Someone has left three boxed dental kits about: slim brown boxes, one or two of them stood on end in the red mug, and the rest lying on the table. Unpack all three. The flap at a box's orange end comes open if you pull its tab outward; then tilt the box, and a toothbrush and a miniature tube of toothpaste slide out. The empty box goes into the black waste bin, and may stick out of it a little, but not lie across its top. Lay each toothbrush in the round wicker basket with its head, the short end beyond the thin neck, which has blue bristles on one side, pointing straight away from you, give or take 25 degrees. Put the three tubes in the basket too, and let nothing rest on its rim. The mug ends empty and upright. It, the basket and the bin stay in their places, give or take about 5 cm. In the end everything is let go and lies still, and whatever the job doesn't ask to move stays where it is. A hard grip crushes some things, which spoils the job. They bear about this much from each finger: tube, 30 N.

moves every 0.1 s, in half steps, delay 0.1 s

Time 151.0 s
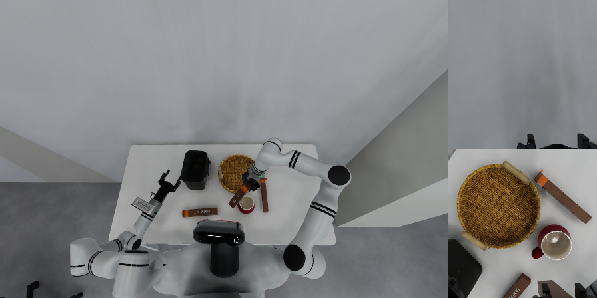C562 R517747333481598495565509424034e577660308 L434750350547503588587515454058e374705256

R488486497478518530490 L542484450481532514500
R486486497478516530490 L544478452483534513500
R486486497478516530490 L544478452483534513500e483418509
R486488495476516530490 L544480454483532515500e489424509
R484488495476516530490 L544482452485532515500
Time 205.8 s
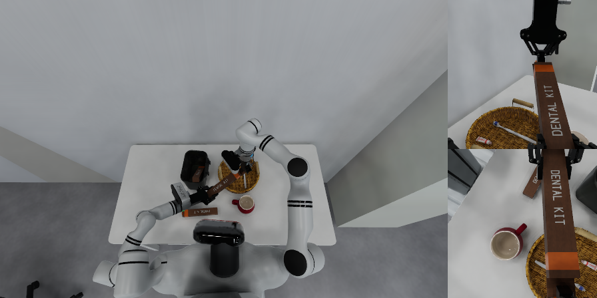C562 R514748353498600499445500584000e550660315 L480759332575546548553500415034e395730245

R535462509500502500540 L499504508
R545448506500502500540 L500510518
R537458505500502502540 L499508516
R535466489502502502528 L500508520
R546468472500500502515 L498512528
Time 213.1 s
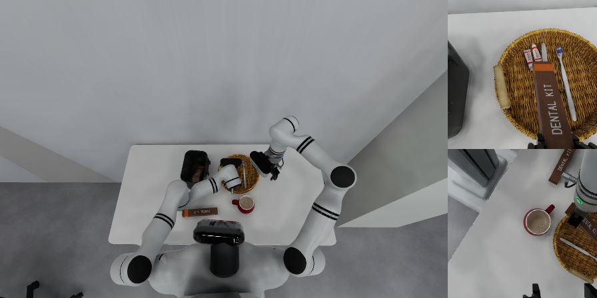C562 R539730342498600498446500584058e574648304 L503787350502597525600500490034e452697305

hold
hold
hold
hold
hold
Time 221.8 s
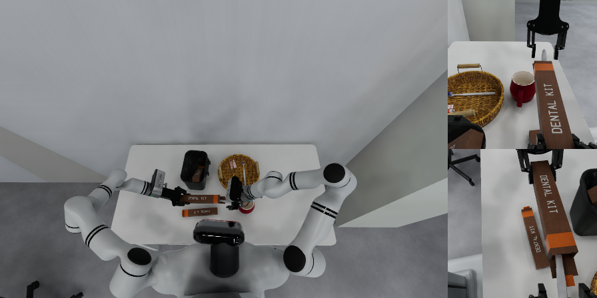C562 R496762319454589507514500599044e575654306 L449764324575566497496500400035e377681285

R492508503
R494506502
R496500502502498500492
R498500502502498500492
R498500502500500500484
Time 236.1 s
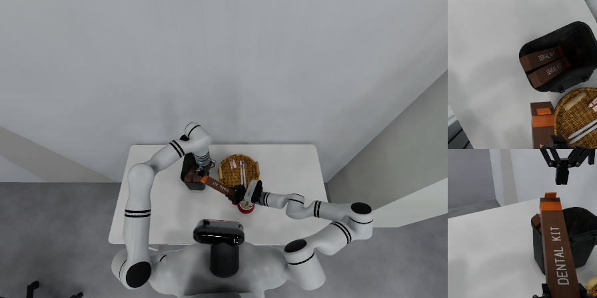C562 R496761331426557535542499591035e602689284 L473737345503600499550499586000e433653308

R510494499498504502490 L498506504498494502500
R510492501498506502490 L498506504500494502500
R508488503500506502490 L502504502
R508492501 L502502504500496500500
R506498499e502492498
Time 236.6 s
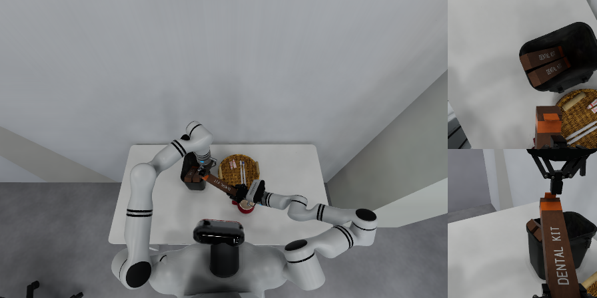C562 R498758332426556538545499589035e604690280 L474738346503600499547500588000e435654309

hold
hold
hold
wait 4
L500510498
L500520498500502504500
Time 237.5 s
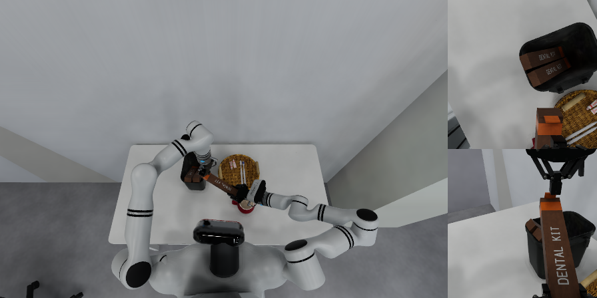C562 R499758332426556538546500589035e604689280 L474738346503600499546500589000e435655309

L496528500
L494530502
L489516507
L485504507
L477496512
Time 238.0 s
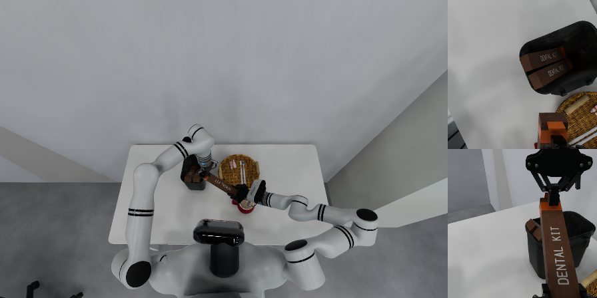C562 R499758332426556538546500589035e604689280 L473743346502600499547500588000e435657310

L471492514
L467496519
L467502519
L467512517
L469520515
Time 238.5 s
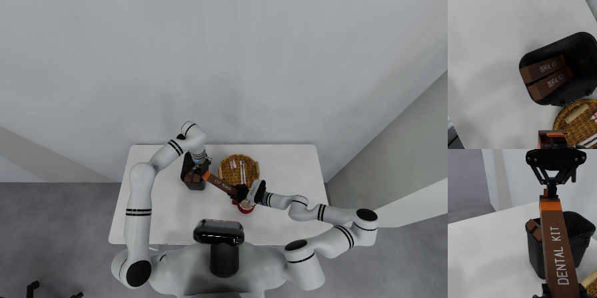C562 R499758332426556538546500589035e604689280 L467743349502600498547501588000e432657310

L477526512
L485528507
L483506507
L479484510
R505504510498506500490 L460466507500498500540
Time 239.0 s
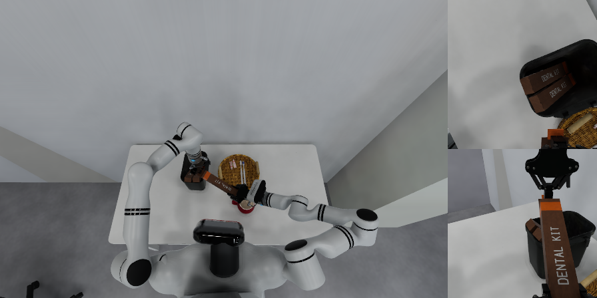C562 R499758332426556538546500589035e604690280 L462746352501600498547501588000e428659310

R509510517496510498490 L448458498500498498540
R516522527492516495490 L440472479500498498540
R521528534489520493490 L439488463500498500528
R518528529491518493490 L448496460500500500515
R518528525491518493490 L450500460502500500506
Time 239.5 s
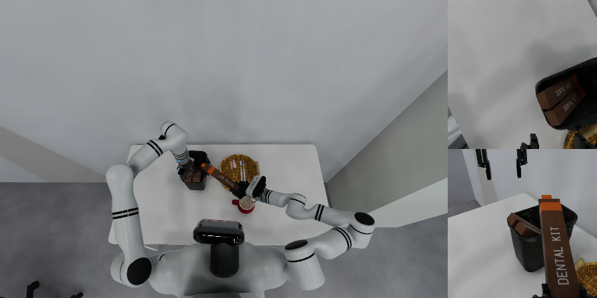C562 R503762338434561543556502583035e603696279 L449740347501600498547502588053e416654307

R520526526491520493490 L450504454
R522528528491522493490 L444506451e427490464
R511518515494514497490 L466502473e452498476
R513520511494514495490 L463504471
R521526516491522493490 L456506458
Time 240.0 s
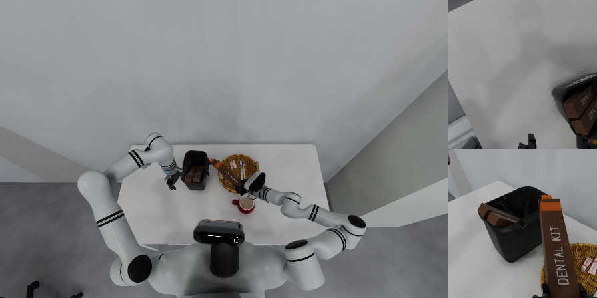C562 R508768344445568549569504572035e600705279 L439742336501600498547501588056e402650300

R519526514491520493490 L452506458
R521530508489522493490 L463504469
R531536507487530489490 L472502474
R534540497487532487490e462552499 L483500485
R529538488487530489490e460552497 L494500497
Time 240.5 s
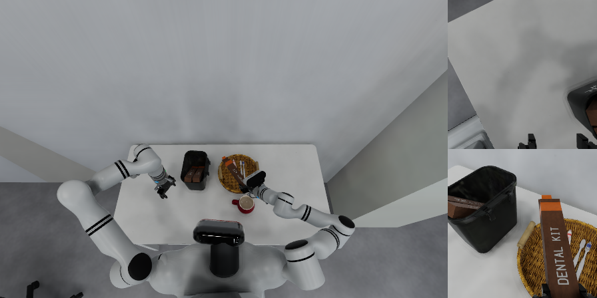C562 R516776347464577552585503553035e594713280 L430743327501600498547501588056e393648293

R526540478485532491490
R526540476485532489490
R502538480483530491490
R483534487481530494490
R457530496480528496490
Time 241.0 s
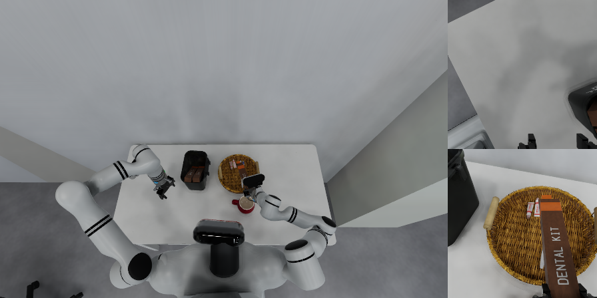C562 R523787343487587548597500525035e582723283 L430743327501600498547501588056e393648292

R446524503480524498490
R454512502486514501490
R466502505482510500490
R475498512476512498490
R475494512484506499490
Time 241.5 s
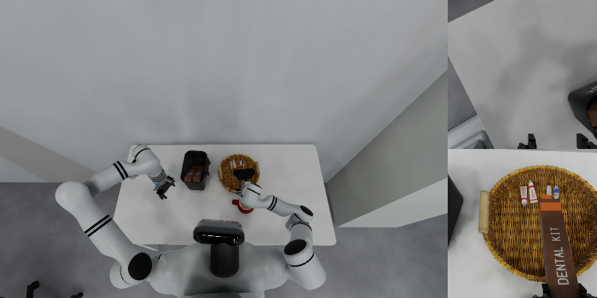C562 R516791344498594534600500507035e565725294 L430743327501600498547501588056e392648292

R483490507486500499490
R495488506484498499490
R495486510486498499490
R497488508488500499490
R497488508490500499490
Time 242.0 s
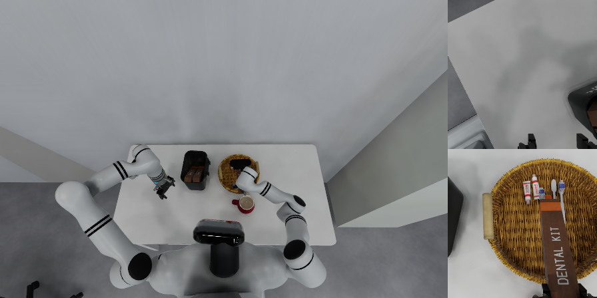C562 R513789347499598521600500506035e558719302 L430743327501600498547501588056e392648292

R497488508490500499490
R499490508488500501490
R499492506492500501490
R500494504
hold
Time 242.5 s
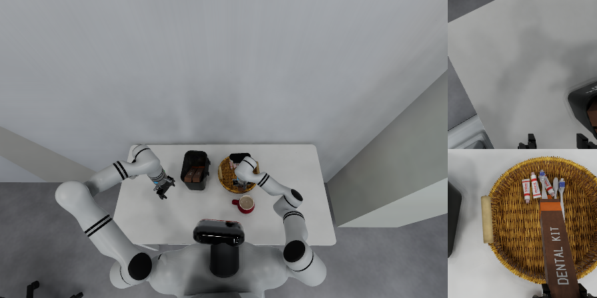C562 R513787349499599513600500505035e554715306 L430743327501600498547501588056e392648292

hold
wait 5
R499500490
R498498482
R501498462502498500490
R504496448504498500490
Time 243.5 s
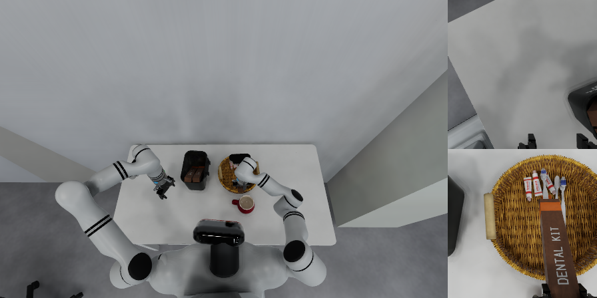C562 R512785347499599514600500506035e555716305 L430743327501600498547501588056e392648292

R505496435504498500490
R504496433
R502492434
R501488436
R501480438496498500490
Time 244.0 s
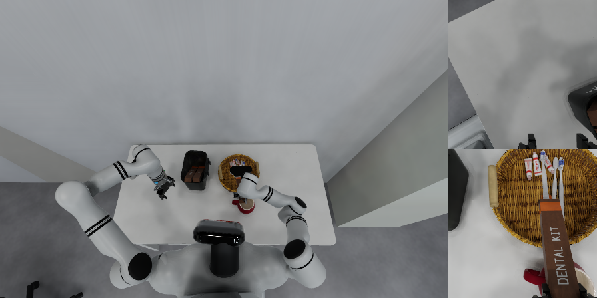C562 R513783331499599516600500506035e559721300 L430743327501600498547501588056e392648292

R501476438490498499490
R499466446486500499490e502472524
R496456454484498501490e501458536
R491444487486500503490
R480438506486506505490
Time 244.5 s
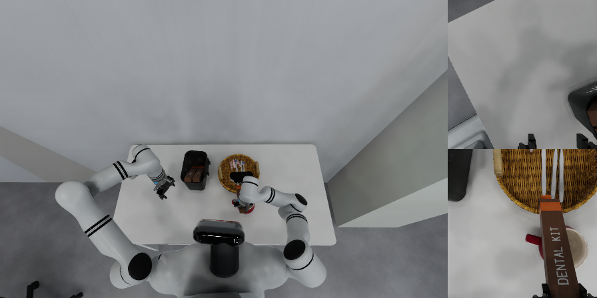C562 R513774318498600505600501506035e559717304 L430743327501600498547501588056e392648292

R460434529489514511490e488436543
R446430547491518517490e494426545
R437424564496522520490
R435428562496524520490
R431432558496526522490
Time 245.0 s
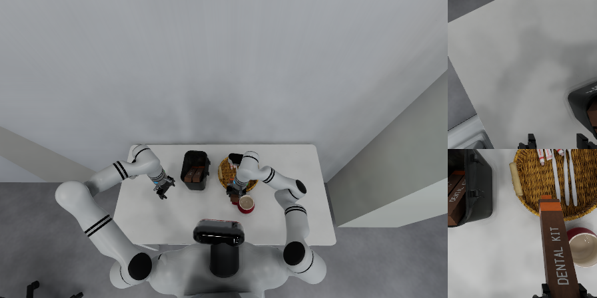C562 R501757327485599497598515490035e555703312 L430743327501600498547501588056e392648292

R428432556496526522490e484442521
R426438552494526523490e485444517
R426440554496526524490
R431452542496526522490
R436462531494524521490
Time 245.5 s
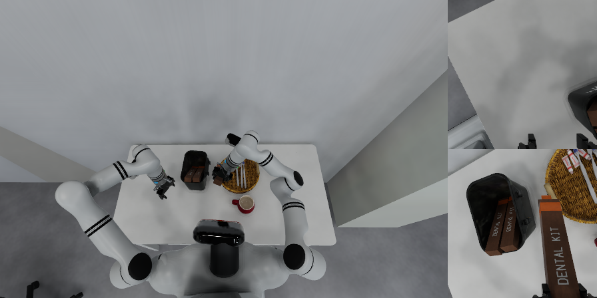C562 R483742341464593498588533466035e549692316 L430743327501600498547501588056e392648292

R452476522495516516490
R447482518495518516490
R437482519494524521490
R453486512497516514490
R453492510497516514490
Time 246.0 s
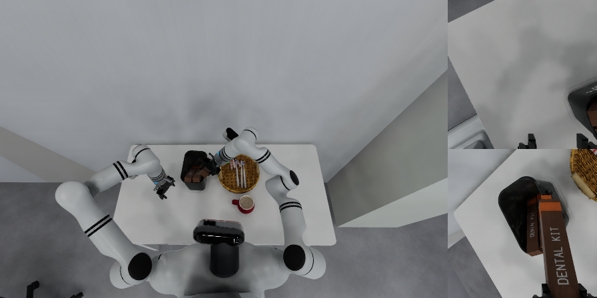C562 R469735347449586502574545449035e545692316 L430743327501600498547501588056e392648292

R437492511494524521490
R426496508494526525490
R428502506494526525490
R441522509494520521490
R453542514495516516490
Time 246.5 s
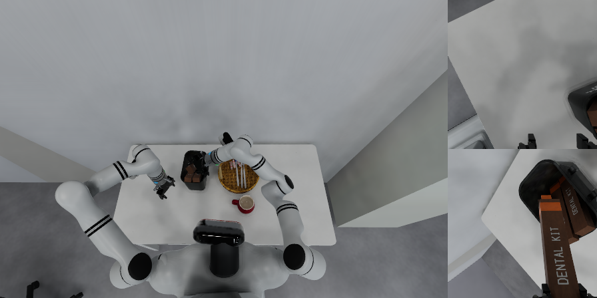C562 R453733350435576511552554433035e543699314 L430743327501600498547501588056e392648292

R477562518497510508490
R491572517
R500572520498504500490
R500570520e505518492
R500572520e503512494
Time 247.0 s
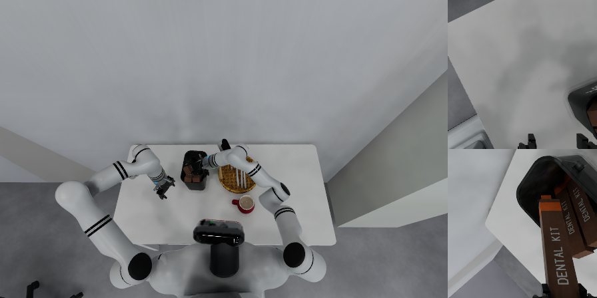C562 R449748355432572514545556430035e541708310 L430743327501600498547501588056e392648292

R502562520
R502562518
R499568514
R501554508
R498534502
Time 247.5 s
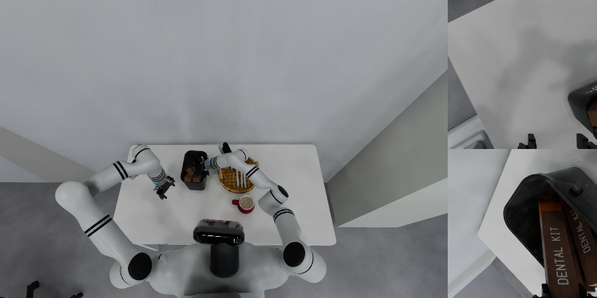C562 R450764361432572514545556430035e540711309 L430743327501600498547501588056e392648292

R496514500498500502514
R496506498498500502513e502494504
R496500498500500500510
hold
hold
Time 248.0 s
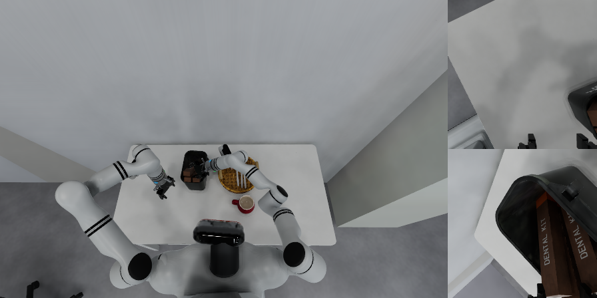C562 R449767361432572513544555429046e540711309 L430743327501600498547501588056e392648292

hold
hold
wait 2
R504486496
R509472493
R527446490
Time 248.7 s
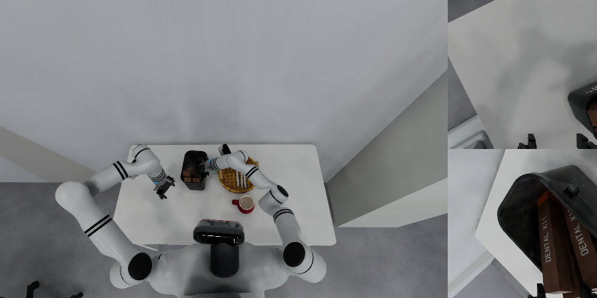C562 R449765360432572514544555429046e541711309 L430743327501600498547501588056e392648292

R541428485
R553422483
R563426483
R553450489
R540468495
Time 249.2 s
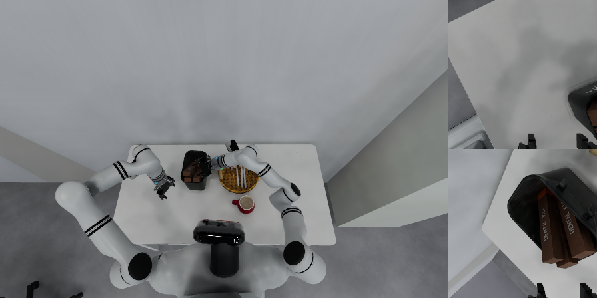C562 R459747355432572514544555429046e551708311 L430743327501600498547501588056e392648292

R522488496
R510496499
R504502500
hold
hold
